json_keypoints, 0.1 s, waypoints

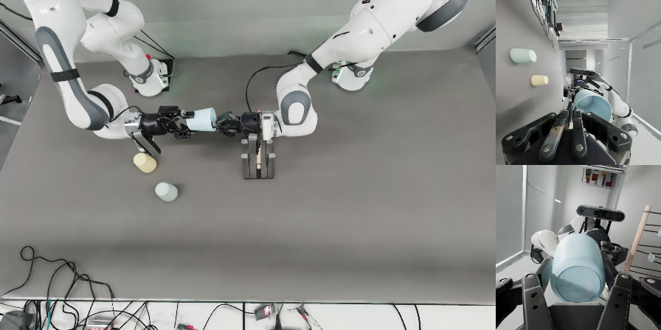R 424 -162 323, 1 100 9, 17 9 -98, 63. L 420 -124 293, 1 -100 0, 0 0 100, 3. Camera 802 33 940, -34 -4 -94, 0 100 -4
{"right": {"points": [422.5, -281.1, 312.5, 417.2, -165.2, 364.2, 431.3, -158.0, 282.3]}, "left": {"points": [418.4, -4.0, 292.6, 419.7, -124.0, 304.2, 419.7, -123.9, 280.8]}}

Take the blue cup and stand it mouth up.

{"right": {"points": [420.5, -278.6, 313.8, 411.2, -163.5, 375.5, 429.4, -154.6, 272.8]}, "left": {"points": [417.4, -2.0, 294.1, 417.8, -122.0, 304.5, 417.6, -122.0, 284.4]}}
